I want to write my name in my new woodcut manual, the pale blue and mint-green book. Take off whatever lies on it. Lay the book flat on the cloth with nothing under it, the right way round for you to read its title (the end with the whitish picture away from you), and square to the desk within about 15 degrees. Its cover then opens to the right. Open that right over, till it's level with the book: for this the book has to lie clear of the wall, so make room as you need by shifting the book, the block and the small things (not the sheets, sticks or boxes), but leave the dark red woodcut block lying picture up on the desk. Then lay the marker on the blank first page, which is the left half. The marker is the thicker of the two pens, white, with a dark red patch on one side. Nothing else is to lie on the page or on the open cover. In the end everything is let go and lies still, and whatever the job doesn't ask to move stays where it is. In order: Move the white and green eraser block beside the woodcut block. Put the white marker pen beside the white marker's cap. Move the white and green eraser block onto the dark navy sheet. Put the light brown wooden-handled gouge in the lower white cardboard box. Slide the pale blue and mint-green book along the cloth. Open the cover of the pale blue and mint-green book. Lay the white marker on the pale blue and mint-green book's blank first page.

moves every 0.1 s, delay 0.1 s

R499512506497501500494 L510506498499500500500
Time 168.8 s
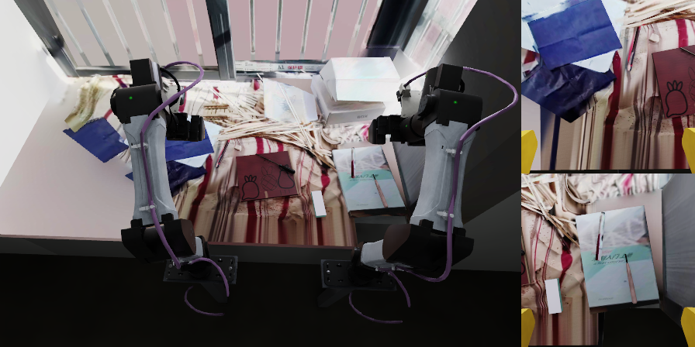C559 R585650371503588548600499497093 L444652375501589546600500497093

R498524513493502501494 L520511496497499500500
R498546524487503502485 L541522492494498500500
R497561534483505502488 L553527488494495500500
R497569539481506502482 L561531485493492501493
R498569540481507501488 L561532485494489501493
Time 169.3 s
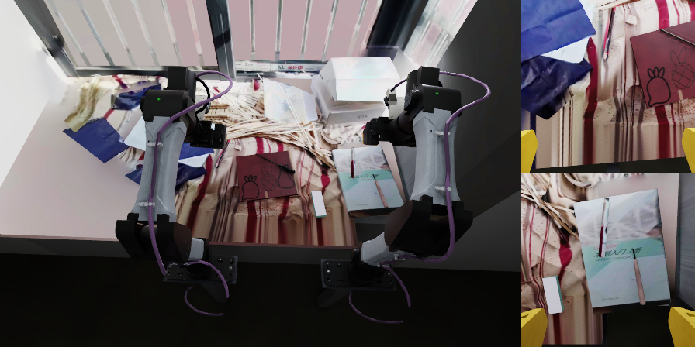C559 R583665378500594533600501496074 L461661372504593537600499490092

R499567540482508500482 L560532488494486501493
R498567538482508500488 L560536490493485501500
R498560534485508500485 L561540492492484501495
R499551531487507499491 L562541492491485502500
R500540521493505499495 L563540491492485501495
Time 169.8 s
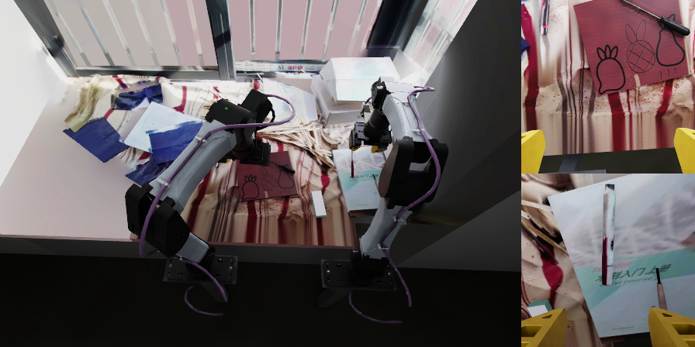C559 R581696392499600505599502489047 L490675366502597525600499493082

R500535513497503498500 L565539491492486501500
R500532505499502498500 L568535491493487500495
R499534500 L571531492493488499500
R499527498 L573531490492489498495
R499518498 L573534487490490498500
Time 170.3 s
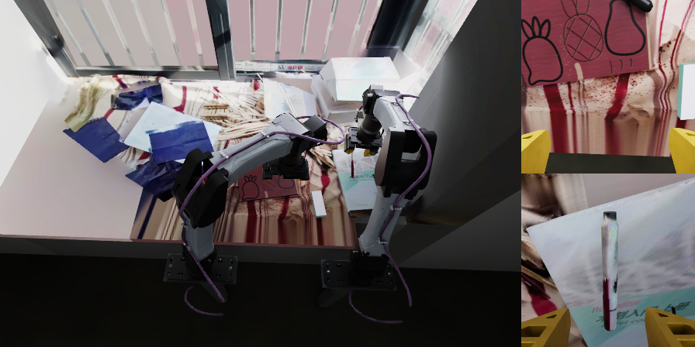C559 R582709397499600503599501486045 L518693362497599513600503501074

R499510499 L567535485489491498495
R499507497 L562536484489492499500
R499507495497501499500 L542536487491493499500
R499507493496501499500 L525537489493494500500
R499506493496501499500 L508536491495495501500
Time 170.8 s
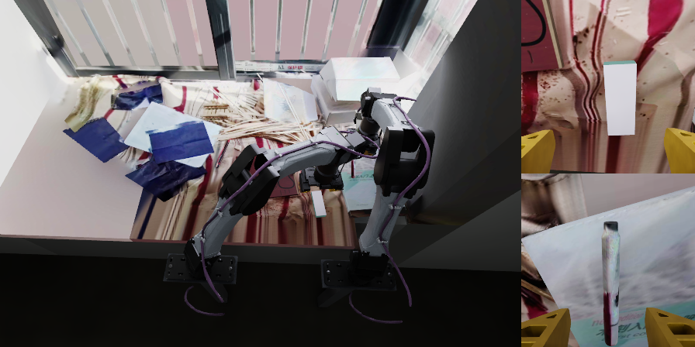C559 R581711398500600505599500486045 L543709360499600504600501507069

R499505493496500500500 L502537494497497501500
R499505494496500500500 L498531493496498502500
R499505494496500500500 L498521494496498502500
R499505494496500500500 L499512494497498502500
R499505494496500500500 L497508494497499502500
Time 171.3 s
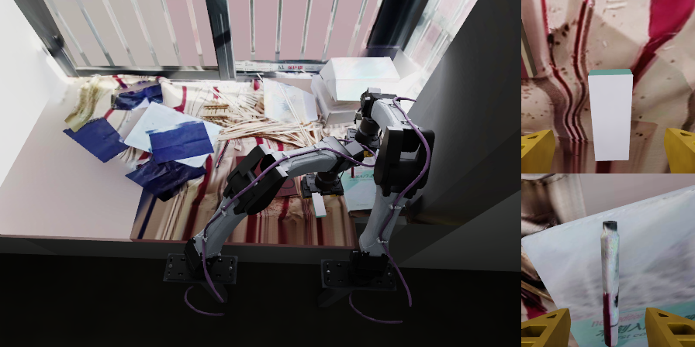C559 R582711398500600504599500486045 L546717360501600503600499509069

R499505494496500500500 L495508493497499503500
R499504494497500500500 L494508492496499504500
R499502494 L493508492496499504500
R499500495 L493508492496499504500
R499500495 L494508492496499504500
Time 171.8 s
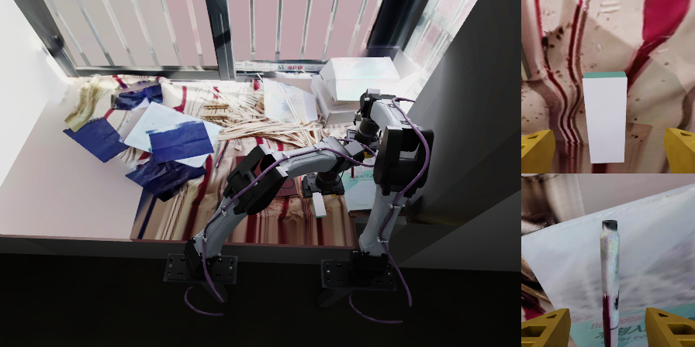C559 R582712398500600503599500486045 L546717360502600503600498510069

R499500495 L494508492496499504500
R499500495 L493508492496499504500
R499500495 L493508492496499504500
R499500495 L493508492496499504500
R499499495 L493508492496499504500
R499499496 L493508492496499504500
R499499496 L493507492496499504500
R500499496 L494506493497499504500
R500499496 L494504494497500504500
R500499496 L495503495498500503500
R500499497 L495502495498500503500
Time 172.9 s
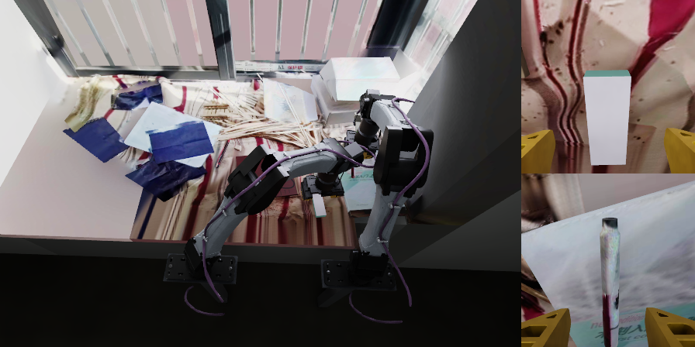C559 R581713397500600503599500486045 L546719359501600502599499511069

R500499496 L495501495498500503500
R500499497 L495501495498500503500
R499499497 L495501495498500503500
R500498497 L495501495498500503500
R500498497 L495501495498500503500
R500498497 L495501496499500503500
R500498497 L497500498
R499498497
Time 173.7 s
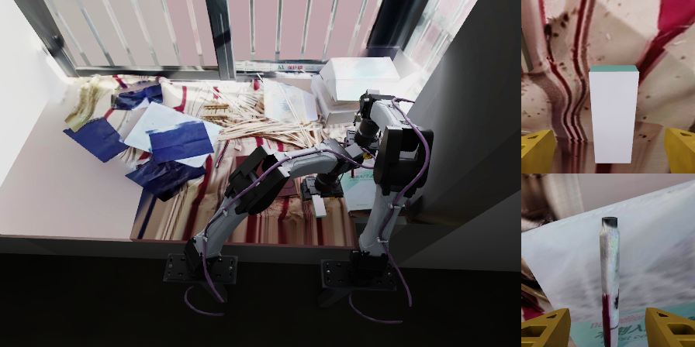C559 R581713397500600502599500486045 L545719358499600500599501511069

R500498497
R500498497
R499498497
R499498497
R500501497 L501502501
R500504496 L502504500
R500505496 L503506500
R500506499 L503507500
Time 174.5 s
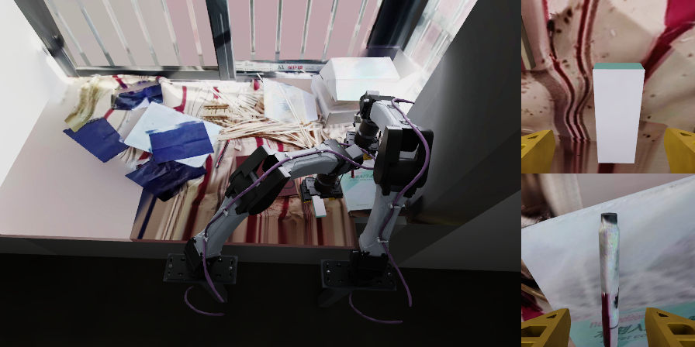C559 R581714396500600501599500486045 L544720357497600499599503511069

R500506502 L504509500
R501506504 L504508501
R501508505 L505510501
R501508506 L505511501
R501508506 L505510501
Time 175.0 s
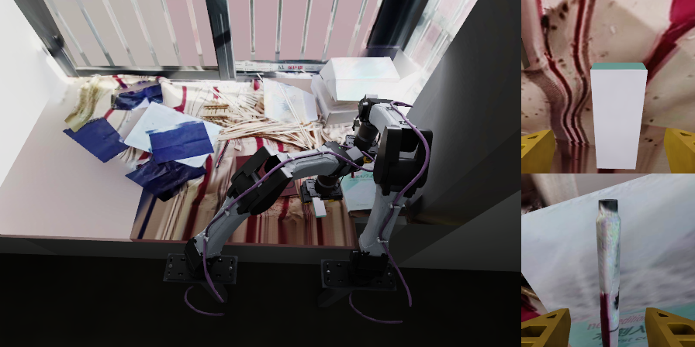C559 R581716394500600499599500486045 L545722357496600499599504511069

R501509506 L505511501
R501511506 L505511502
R501511506 L505510502
R501512506 L505508502
R501512506 L505506502
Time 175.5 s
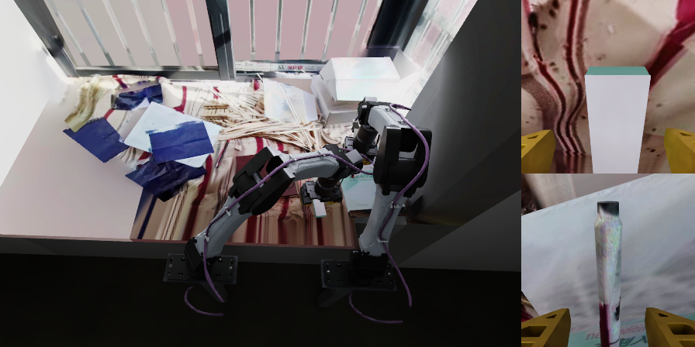C559 R581719394500600500599500486045 L545725357496600499599504511069

R501511506 L504504502
R501511506 L504504502
R501512506 L503504501
R501511506 L503504501
R501512505 L503504501
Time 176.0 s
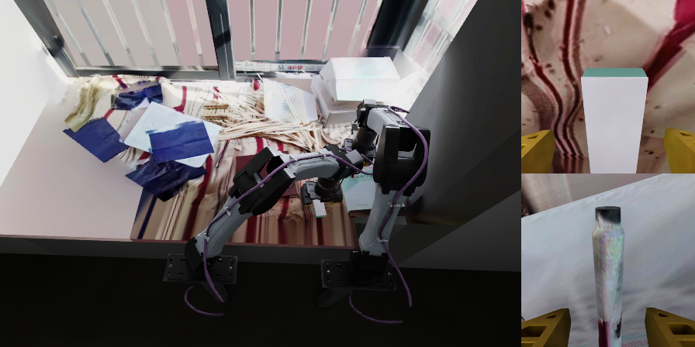C559 R581721395500600500599500486045 L545725357496600499599504511069

R500500500500500500500 L500500500500500500500
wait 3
R500501501501500500495 L500500500500500500495
R500500501501500500495 L500500500500500500495
R500500501501500500492 L500500500500500500492
R500500501501500500492 L500500500500500500492
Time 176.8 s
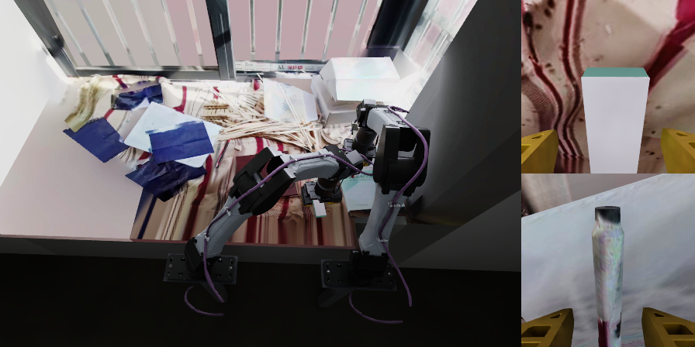C559 R581721395500600500599500486040 L545725357496600499599504511063

R500500501501500500492 L500500500500500500492
R500500501501500500492 L500500500500500500492
R500501501501500500492 L500500500500500500492
R500501501501500500492 L500500500500500500492
R500501501500500500492 L500500500500500500492
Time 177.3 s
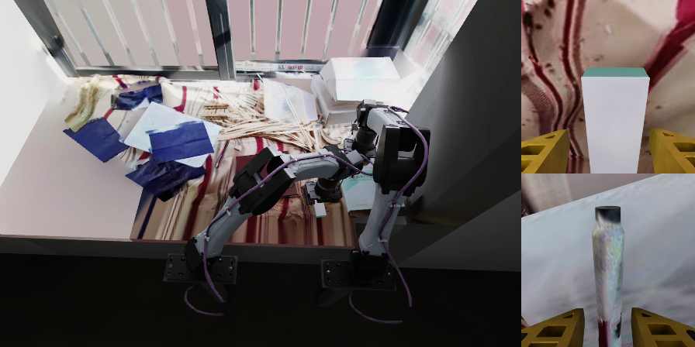C559 R581721395500600500599500486025 L545725357496600499599504511048

R500501501500500500492 L500500500500500500492
R500500501500500500492 L500500500500500500492
R500500501500500500492 L500500500500500500492
R500501501500500500493 L500500500500500500492
R500500501500500500494 L499500500500500500492
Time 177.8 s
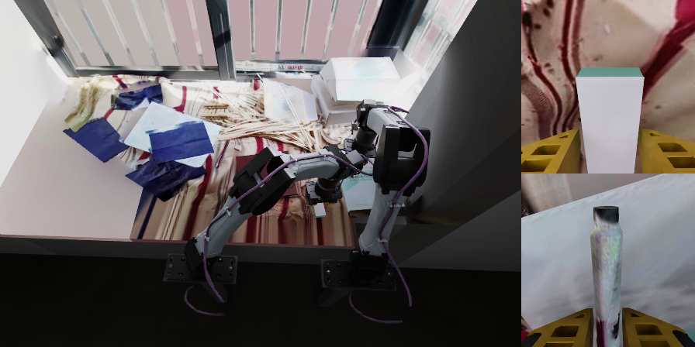C559 R581721395501600500599500486014 L545725357497600499599504511034

R500500501500500500495 L499500500500500500492
R500500501500500500506 L499500500500500500495
R500500501 L499500500500500500495
L499500500500500500506
hold
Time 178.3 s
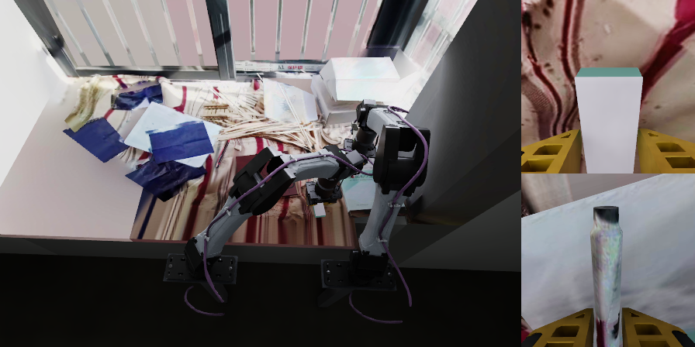C559 R581721395501600500599500486014 L545725357497600499599504511033

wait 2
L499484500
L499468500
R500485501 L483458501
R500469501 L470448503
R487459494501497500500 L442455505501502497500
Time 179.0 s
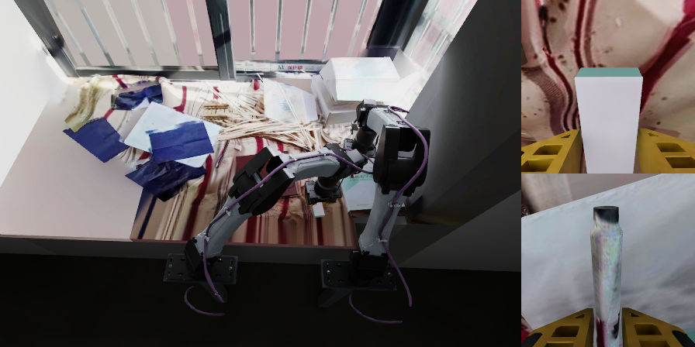C559 R581720395500600500599500486014 L543722355494600497599506511033

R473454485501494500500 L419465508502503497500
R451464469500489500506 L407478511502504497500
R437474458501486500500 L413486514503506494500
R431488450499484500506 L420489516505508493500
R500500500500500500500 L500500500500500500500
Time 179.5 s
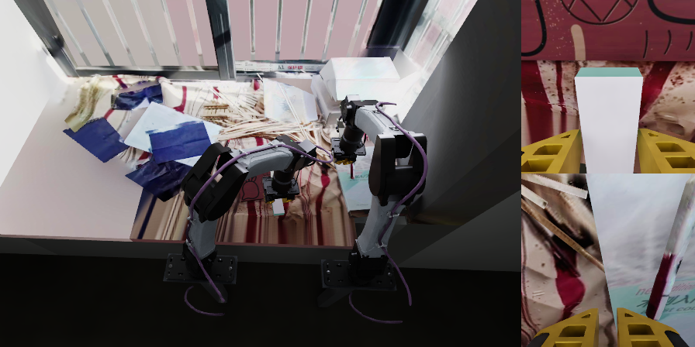C559 R565711387501600500600499500007 L507715354491599493599510514033

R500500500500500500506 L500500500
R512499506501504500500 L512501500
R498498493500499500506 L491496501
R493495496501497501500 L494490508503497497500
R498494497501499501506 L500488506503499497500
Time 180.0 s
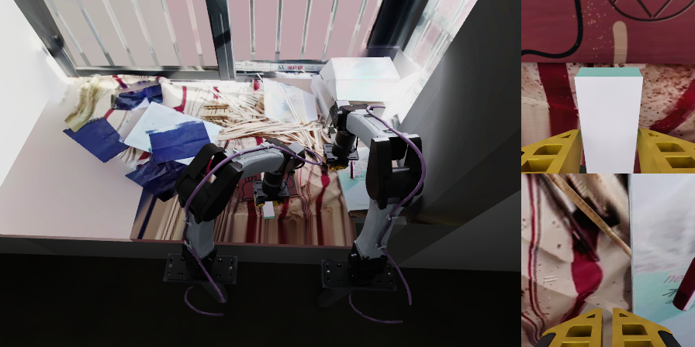C559 R562712385502600498600499502001 L503718352489599490598512513033

R500494498 L500488506503500497500
R500494498502499501506 L500488506503500497500
R506492502502501501515 L486487507504500496522
R513491506502504501515 L472486509504501495522
R519489510503505501522 L448484511506503494514
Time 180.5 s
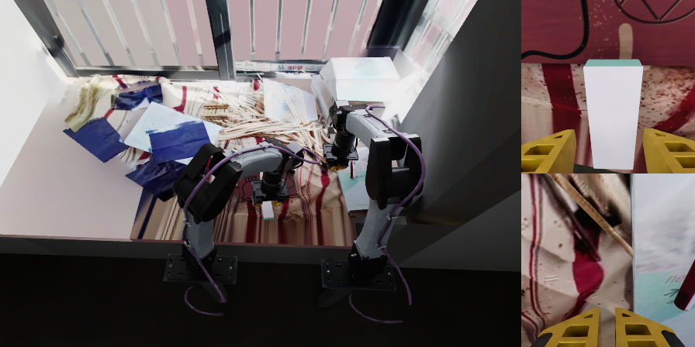C559 R562712385502600498600499502009 L500718352489599489598512514047

R524487514504507501512 L434483515507505493500
R525488515503507501518 L423483516508508493500
R524490514502506501513 L420484518509511493500
R524496511500505501513 L418486518509514494500
R524500510500504501507 L418487518509516495500
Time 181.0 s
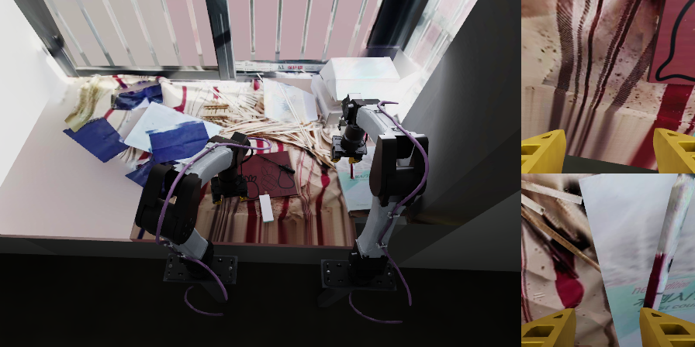C559 R570709391501600503600499493039 L470714355497600492598505520054

R524506508 L425490516509518496500
R523510509 L433493514509519496500
R517507508 L457507512508518498500
R510501509502498501500 L478520512507516498500
R506496509504498501500 L495526512506513499500
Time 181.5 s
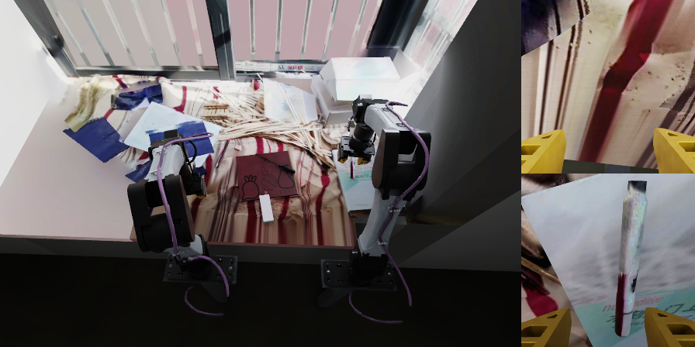C559 R577714392501600499599499489044 L442714356500600497599500514054

R504494510504498501500 L499526512506509499500
R504495509504498501500 L499519516508506499500
R504495509504499501500 L499516517508504500500
R504495509504499501500 L499509516507503500500
R504495509504499501500 L499503514506503500500
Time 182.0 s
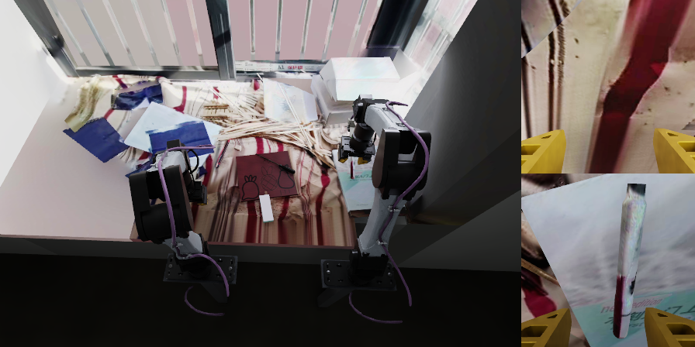C559 R577714392501600499599499490044 L442724356501600496600499507054

R504495509504499501500 L499498513506502499500
R504495509504499501500 L499498511505502499500
R504495508504499501500 L499498510505502499500
R504496508503499501500 L500498509505503499500
R503497505 L500498509504503499500
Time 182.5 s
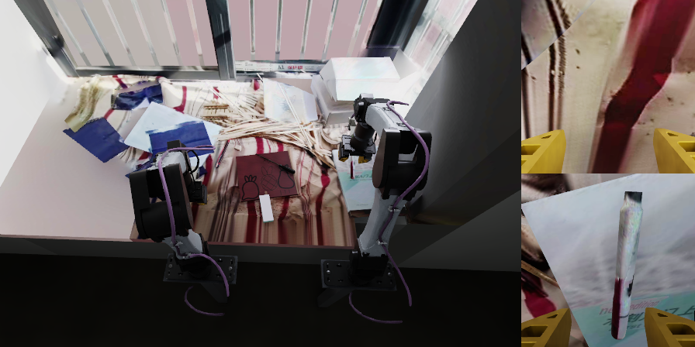C559 R578713393501600500600499490044 L441725357501600498600500506054

R501498504 L500497508504502499500
R500499502 L500497508504502499500
L500497508504502499500
L500497508504502499500
L500497508504502499500
L500497508504502499500
L500497508504502499500
L499497507504501500500
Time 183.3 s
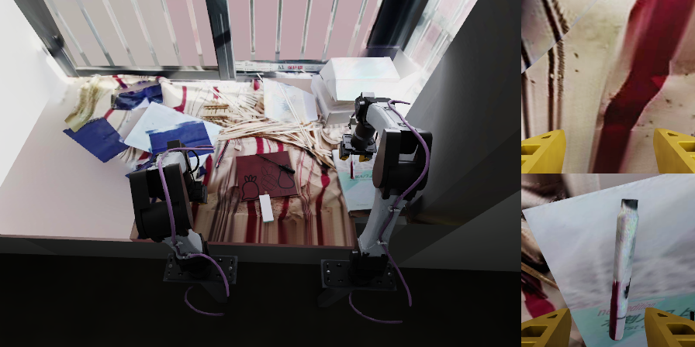C559 R578712394501600501600499491044 L441725358501600499600499505054

L499497506
L499497505
L499497504
L499497503
L499497503
L499498503
L499497503
L499497503
L499498502
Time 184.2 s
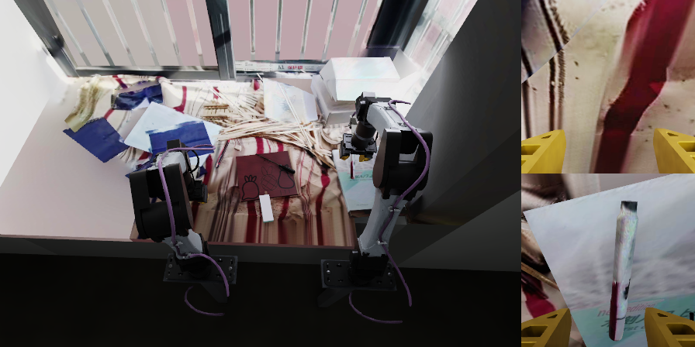C559 R578712394501600502600499491044 L441725359501600501600499504054

L499498502
L499497502
L499497502
L499497502
L499498502
L504484502
L508470501
L518455500
L526447499
L546459491498496499500
L561474483495492499500
L572487479494489500505
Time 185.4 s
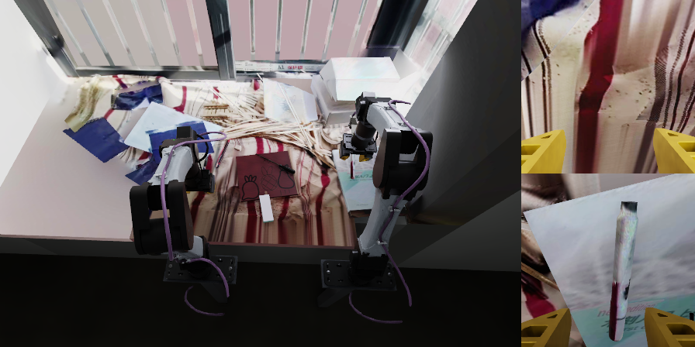C559 R578712394501600502600499491044 L452711361501600506600499499054

L573490482495486501505
L572490488498483501506
L571492491498481502500
L563497493498481502500
L556500494499482503500
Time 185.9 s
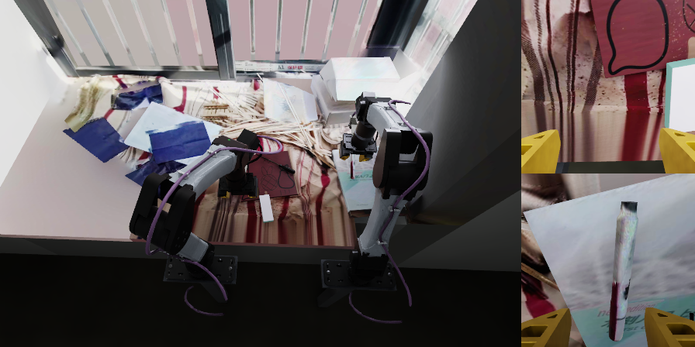C559 R578712394501600502600499491044 L484709356502600502600498501062

L539509497500484503500
L529516501501487502500
L519522504502490501500
L516524506502492501500
L510519505502494501500
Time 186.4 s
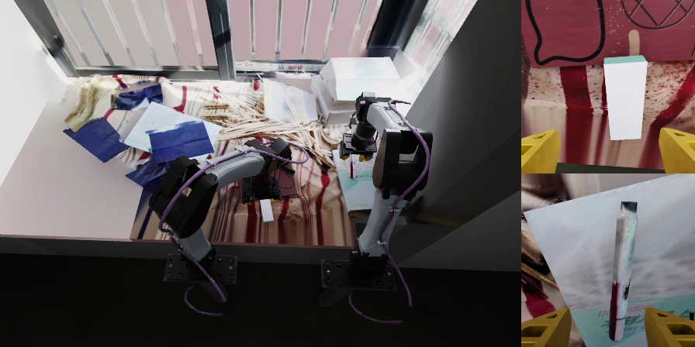C559 R578712394501600502600499491044 L499714354501600499599499512062

L504513502502496501500
L501507502502497501500
L500504501501497502500
L499503500501497502500
L499503500501498502500
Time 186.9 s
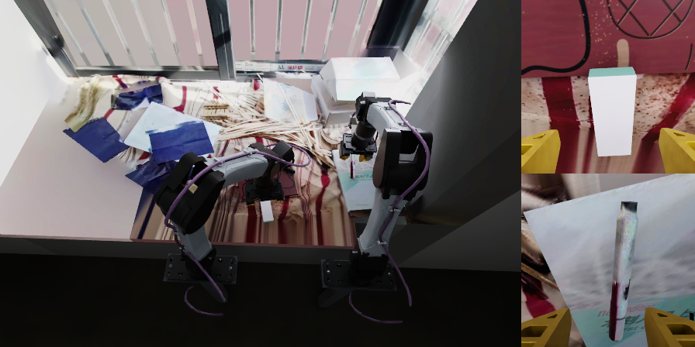C559 R578712394501600502600499491044 L501717355502600500599498514062

L499503500501498502500
L499503500501498502500
L498503500500498503500
L498503499500498503500
L498503499500498503500
L498503499500498503500
L498503499500498503500
L498503499500498503500
L498503500500498503500
L498502500
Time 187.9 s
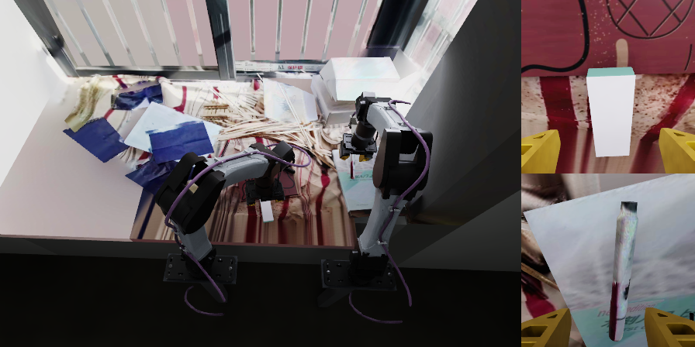C559 R578712394501600502600499491044 L501717354502600500599498515062

L497500501
L497499502
L497499502
L497499502
L497499502
L497499502
L498499501
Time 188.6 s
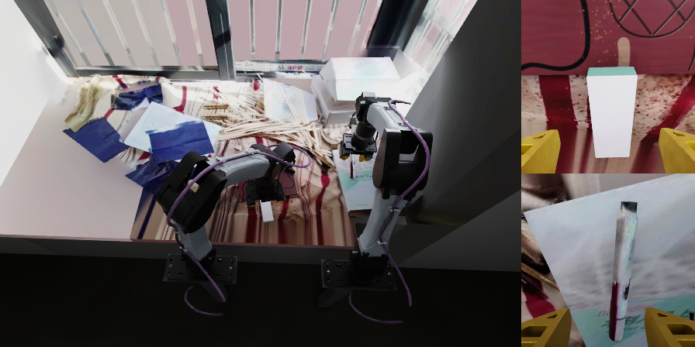C559 R578712394501600502600499491044 L501718354501600500599499516062

L498499501
hold
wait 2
R502502501500501500500 L500502500
R505504502500503500500 L500505500
R506505502500503500500 L500507499
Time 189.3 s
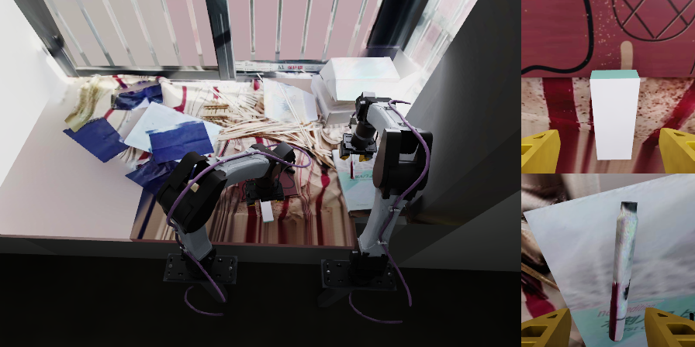C559 R578713394501600502600499491044 L501718355500600500599500516062

R506506502500504500500 L501509499
R505507503500504499500 L502510500
R504506503500504499500 L501511500
R503508502500503499500 L501512500
R502508501 L501513500
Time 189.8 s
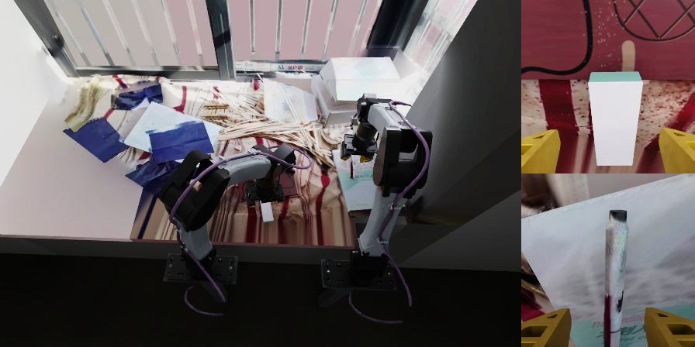C559 R580715395501600501599499489044 L501720354499600500599501516062

R502508500 L502512500
R502510498 L502513500
R501513496 L503513500
R501514494498503500500 L502512500
R500516492497503500500 L502509501
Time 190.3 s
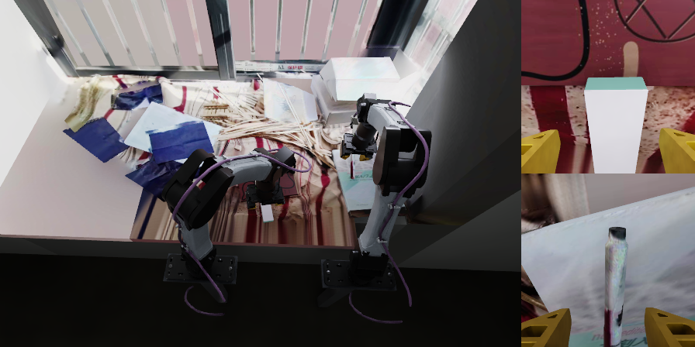C559 R580716397501600504599500488044 L501723354499600499599501516062

R500516491497502500500 L501506501
R500516492497502500500 L501505501
R500516492497502500500 L501505500
R500516492497502500500 L500505500
R500516491497502500500 L500505500
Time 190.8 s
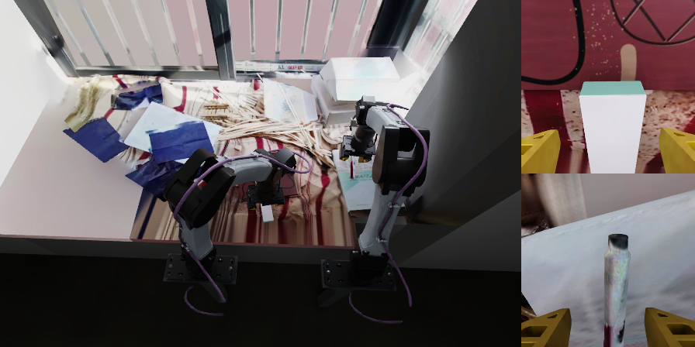C559 R580719398501600504599500488044 L502724354499600500599501516062

R500516491497502500500 L500505500
R500517491497502500500 L500505499
R500516491497502500500 L500504500
R500500500500500500500 L500500500
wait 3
R500500501500500500494 L500500500500500500494
R500500501500500500494 L500500500500500500494
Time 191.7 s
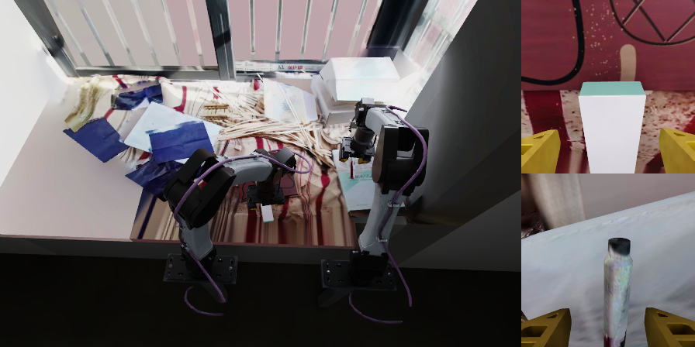C559 R580721398501600504599500488043 L502724354499600500599501516061

R500500501500500500489 L500500500500500500489
R500501500500500500489 L500500500500500500489
R500501499500500500489 L500500500500500500489
R500501499500500500489 L500500500500500500489
R500501499500500500489 L500500500500500500489
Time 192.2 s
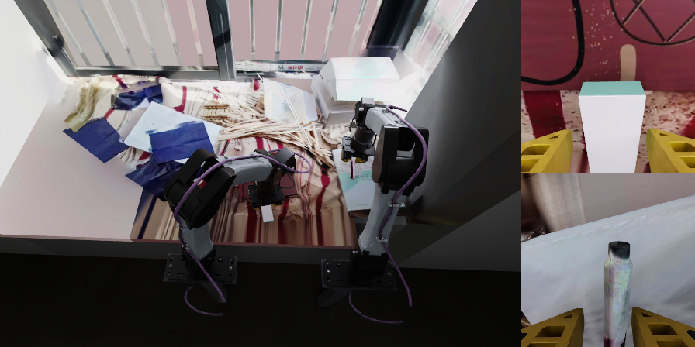C559 R580721398501600505599500488025 L502724354499600500599501516043

R500501499500500500489 L500500500500500500489
R500501498500500500490 L500500500500500500489
R500501498499500500492 L500500500500500500489
R500501498499500500492 L500500500500500500494
R500501498499500500495 L500500500500500500494
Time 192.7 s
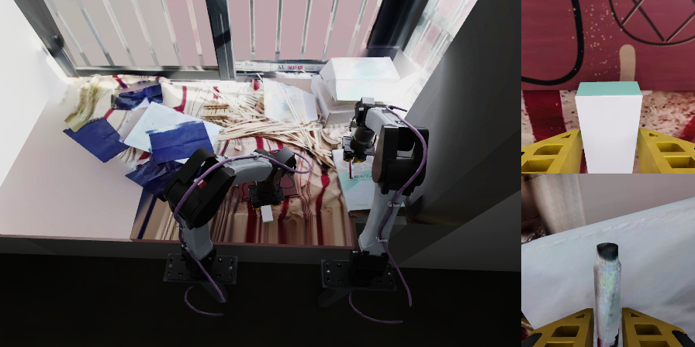C559 R580721398501600505599500488014 L502724354499600500599501516033

R500501498499500500504 L500500500500500500494
R500501498 L500500500500500500504
R500501498
R500501498
R500501498
R500501498
R500501498
R500501498
R500501498
R500501498
R500501498
R500501498
hold
R500501498
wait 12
R500488498 L500488500
R500475499 L500475500
R496463497 L496463501
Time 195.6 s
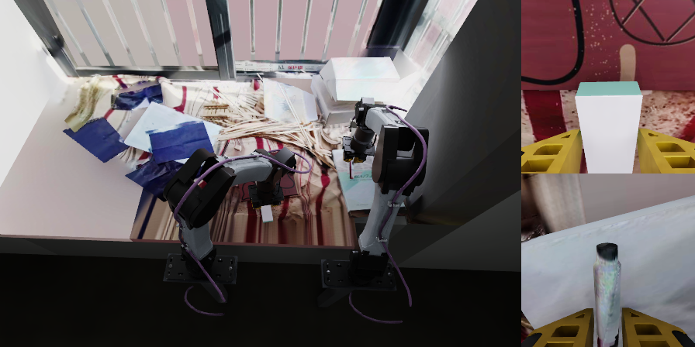C559 R580721398501600504599500488014 L501724354499600499599501516033

R493454500 L493454502
R472461489503494500500 L471460503501502499500
R453466479504489499500 L450471504500503500500
R433472469505485499500 L431485505499504501500
R424478464505484500500 L424495501498507502500
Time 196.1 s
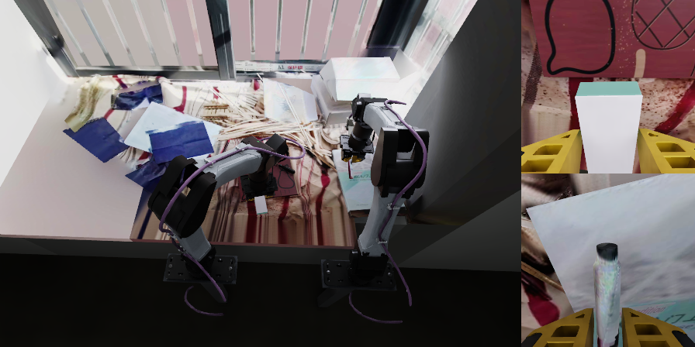C559 R573714392501600499600499494014 L494712357500600502598499519033

R426483464506485500500 L425499498498510502500
R429487467506487500500 L429499500499512501500
R429488470508488501500 L431498502500513500500
R427488472509488502500 L431499502500514500500
R427489472509489503500 L434501502500515500500
